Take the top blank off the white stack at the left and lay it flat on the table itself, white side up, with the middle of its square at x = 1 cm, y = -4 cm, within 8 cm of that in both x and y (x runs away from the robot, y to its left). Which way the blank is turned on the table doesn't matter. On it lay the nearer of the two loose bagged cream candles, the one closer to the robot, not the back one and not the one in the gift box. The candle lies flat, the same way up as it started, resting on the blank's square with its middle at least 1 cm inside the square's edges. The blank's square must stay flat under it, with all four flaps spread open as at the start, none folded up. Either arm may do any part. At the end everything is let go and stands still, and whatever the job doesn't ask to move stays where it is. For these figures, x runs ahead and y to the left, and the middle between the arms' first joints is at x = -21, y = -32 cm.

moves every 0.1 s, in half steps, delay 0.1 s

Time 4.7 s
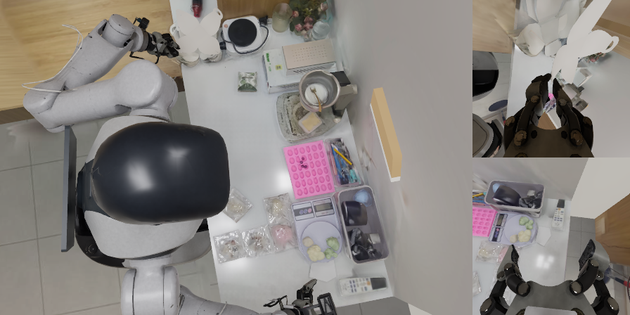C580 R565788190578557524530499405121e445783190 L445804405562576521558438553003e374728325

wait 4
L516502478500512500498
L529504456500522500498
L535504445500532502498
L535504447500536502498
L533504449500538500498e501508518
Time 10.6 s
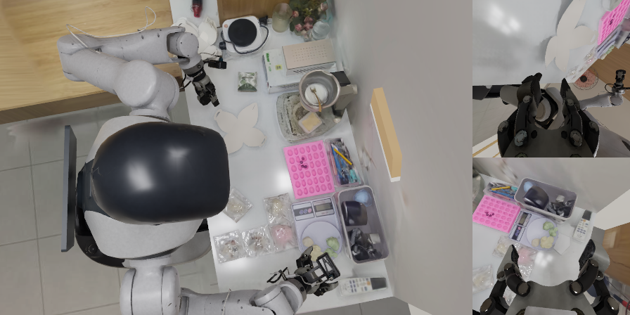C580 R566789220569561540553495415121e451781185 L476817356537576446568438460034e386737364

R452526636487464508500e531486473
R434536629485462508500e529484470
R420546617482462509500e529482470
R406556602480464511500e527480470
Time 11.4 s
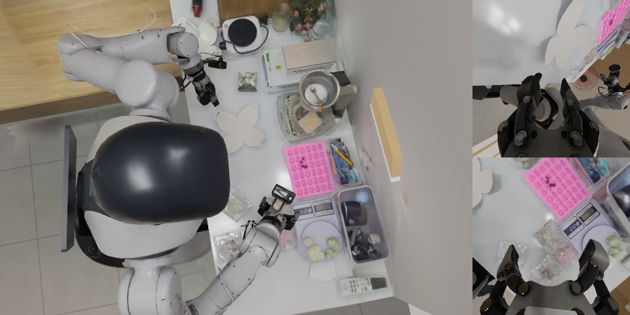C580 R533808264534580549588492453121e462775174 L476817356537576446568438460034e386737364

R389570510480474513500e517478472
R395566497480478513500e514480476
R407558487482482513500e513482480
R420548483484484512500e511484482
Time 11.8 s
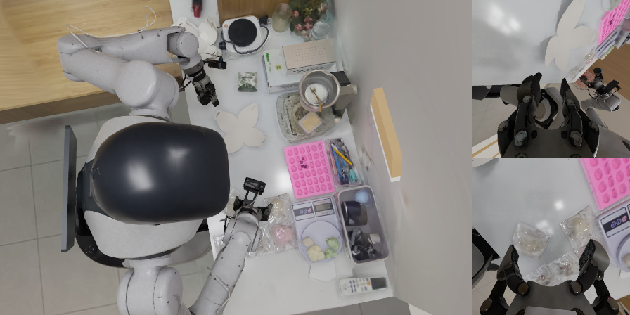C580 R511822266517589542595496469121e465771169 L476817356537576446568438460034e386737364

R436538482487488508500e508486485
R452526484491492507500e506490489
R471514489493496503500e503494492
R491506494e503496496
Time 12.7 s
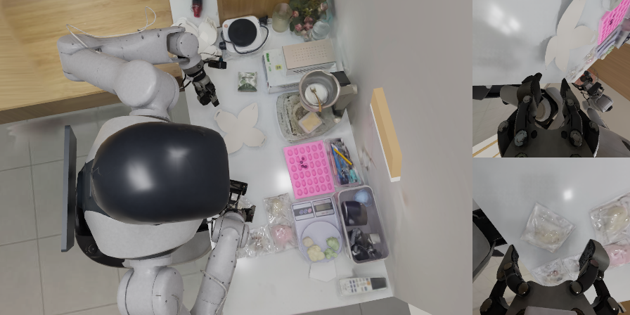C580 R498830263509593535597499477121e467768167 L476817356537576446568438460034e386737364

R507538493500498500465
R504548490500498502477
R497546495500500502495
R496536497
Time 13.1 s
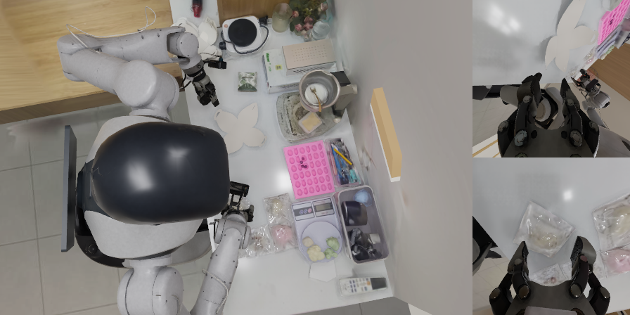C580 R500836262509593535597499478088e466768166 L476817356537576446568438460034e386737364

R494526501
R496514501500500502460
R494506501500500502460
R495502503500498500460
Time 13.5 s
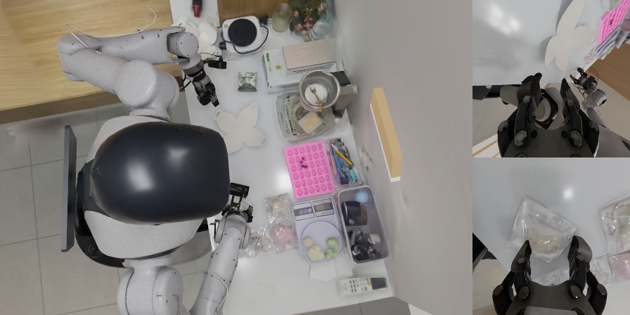C580 R500841261509593535597499477066e466769167 L476817356537576446568438460034e386737364

R496504499500498500460
R496504499500500502460
R496504497500500502460
R496504497500500502460
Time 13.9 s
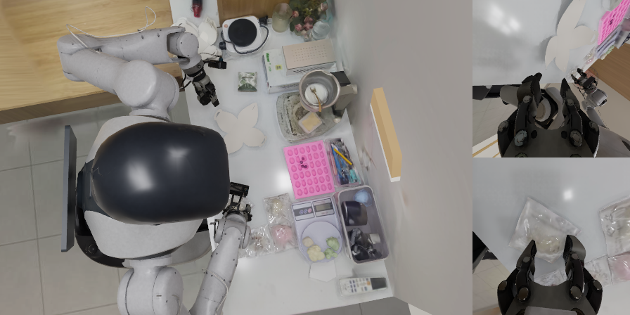C580 R500840262509593535597499478055e466769167 L476817356537576446568438460034e386737364

R496492501
R495478505
R498460514
R505448521
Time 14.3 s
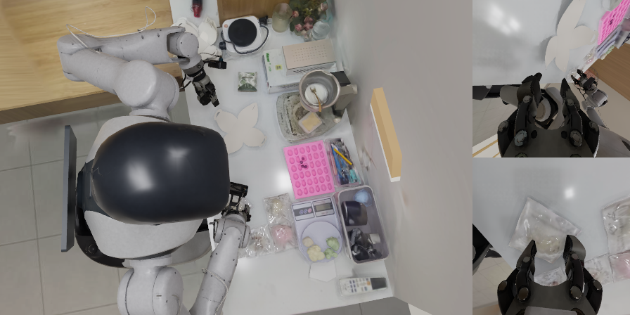C580 R498838262507594534597500478055e466769167 L476817356537576446568438460034e386737364

R505464517
R504484511
R503494505
R503494505
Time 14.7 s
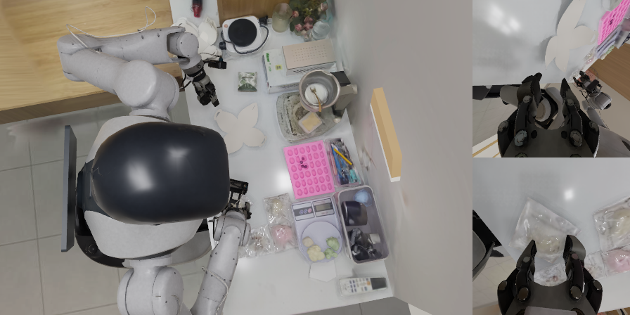C580 R498834264508594535597500478055e467769168 L476817356537576446568438460034e386737364

R504494503
R502496502
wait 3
R501490529500498500490
R503482557
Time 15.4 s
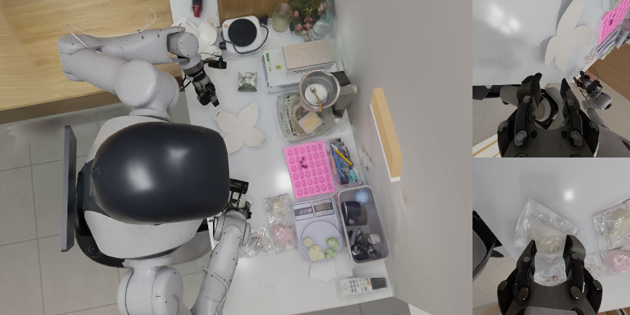C580 R499833265508593535597500478055e468770169 L476817356537576446568438460034e386737364

R502484551502496498490
R502484553500494498490
R501484559498494500490e544510554
R502478577502494500490e553508561
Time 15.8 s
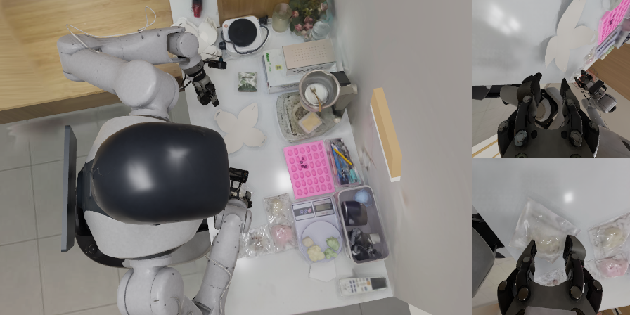C580 R499830275507594535598500480055e472774178 L476817356537576446568438460034e386737364

R504486547
R503488547500496500490
R501488559500494500490
R500482577502492500490e548494567
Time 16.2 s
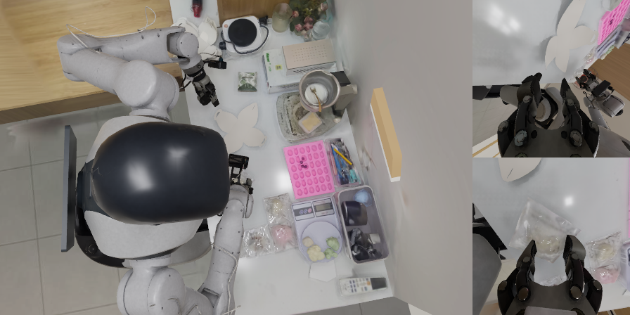C580 R500827284507594535598500482055e478775186 L476817356537576446568438460034e386737364

R500488549e546486540
R506490548498496498490
R505494559498496498490
R500490577500492500490
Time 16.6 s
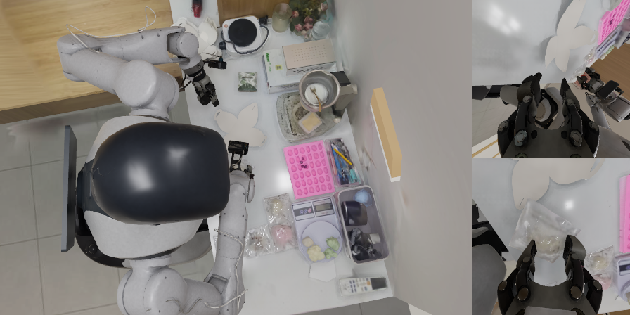C580 R500824297505593535599500486054e486773197 L476817356537576446568438460034e386737364

R500494549e538478543
R500496549500496500490e540474541
R509500558499494496490
R502498575500494498490
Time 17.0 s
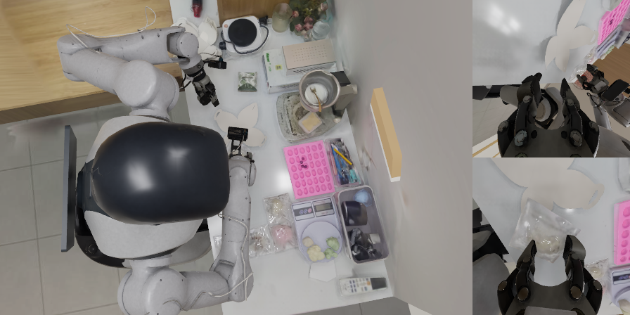C580 R501823309504593535599500489054e492770208 L476817356537576446568438460034e386737364

R498498550
R498504548500494500490e519476546
R500514561500494500490e521472558
R507514572498494498490
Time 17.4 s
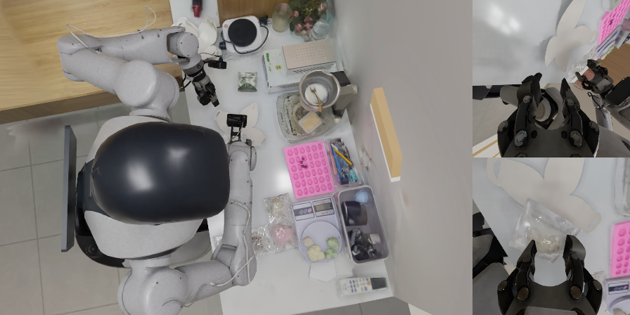C580 R500823319502593536600501492054e494768218 L476817356537576446568438460034e386737364

R501508545
R498522538
R501544545
R496544538
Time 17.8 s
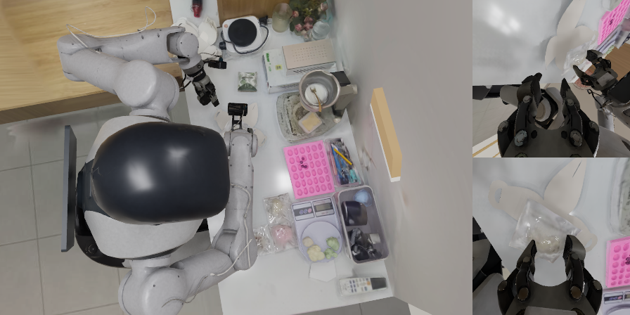C580 R502827331503593536600499494054e494765229 L476817356537576446568438460034e386737364

R494544525
R496552522
R496548512
R493536507
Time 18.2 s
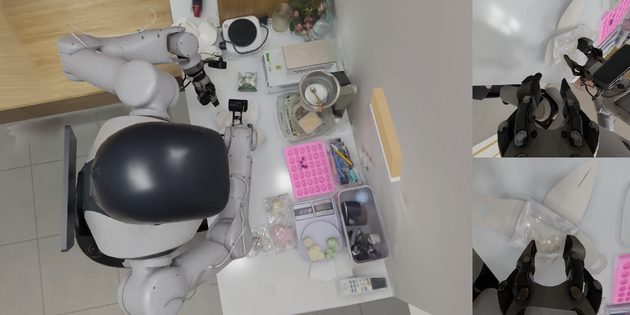C580 R502836336503593536600499494054e491765236 L476817356537576446568438460034e386737364

R495520503500500500523
R494508499500500500523
R496504499500498500520
R496504497
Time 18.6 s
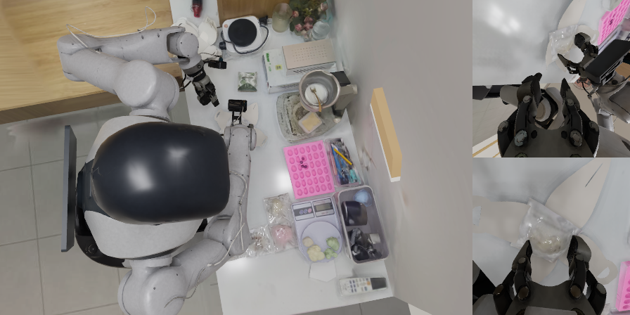C580 R502839337503593536600499494074e490765238 L476817356537576446568438460034e386737364

R498504498
R498504498
R498504498
R499480496
R499454494
R502428486
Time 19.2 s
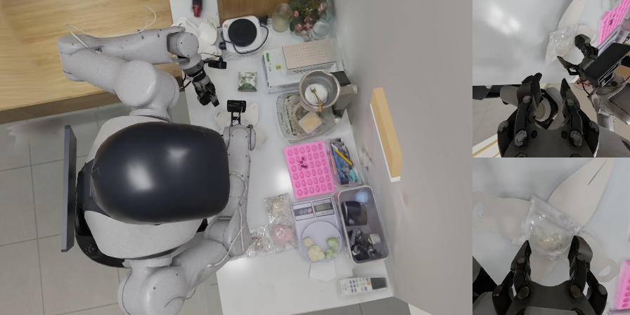C580 R501839336502594535600499495076e490765237 L476817356537576446568438460034e386737364

R504418476
R505426470
R503434466
R504462478e528482476
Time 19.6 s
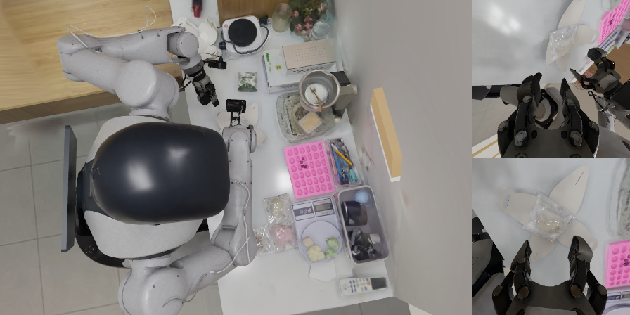C580 R500823331502594535600500495076e495764231 L476817356537576446568438460034e386737364

R505486495e520484491
R508498499
hold
hold
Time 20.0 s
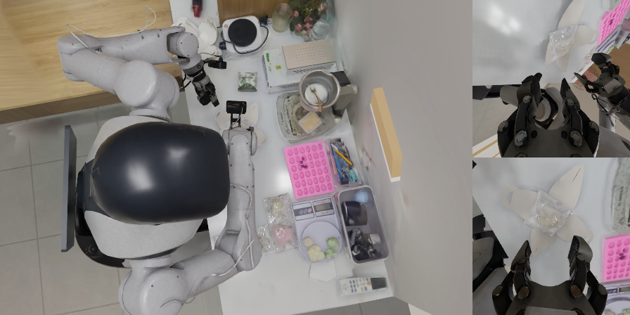C580 R501820329502593536600499495076e498762228 L476817356537576446568438460034e386737364

hold
hold
hold
hold
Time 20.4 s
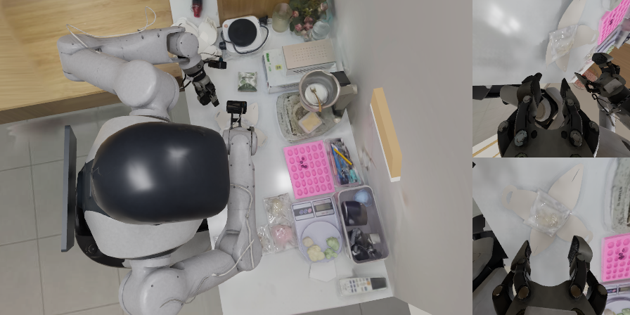C580 R501820329502593536600499495076e498762228 L476817356537576446568438460034e386737364

hold
hold
hold
hold
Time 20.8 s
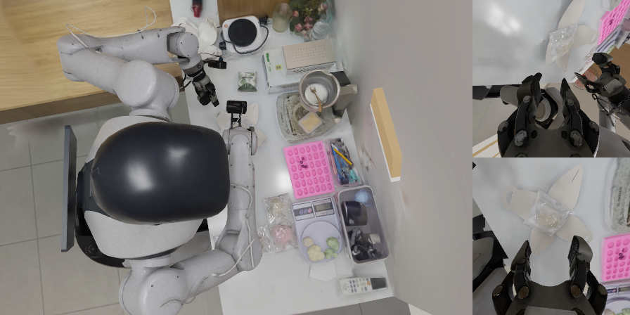C580 R501820330502593536600499495076e498762228 L476817356537576446568438460034e386737364

hold
hold
hold
hold
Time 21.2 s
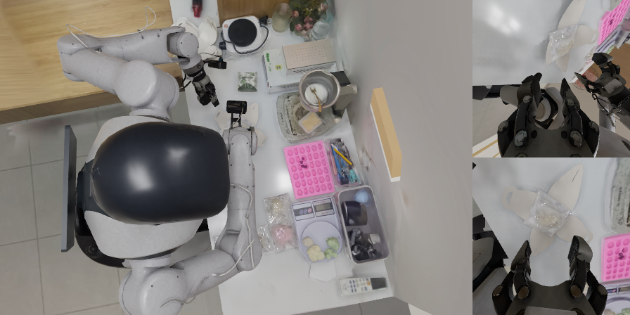C580 R501820330502593536600499495076e498762228 L476817356537576446568438460034e386737364

done
